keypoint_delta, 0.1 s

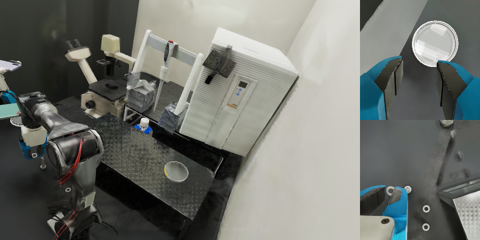R -391 686 576, -24 93 27, 75 0 66, 16. L -636 685 813, -1 95 30, 100 1 -1, 44. Camera 782, 15 54 83, 96 -27 0

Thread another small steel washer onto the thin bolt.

R525500486491487532469486514 L500500500495500500504500500
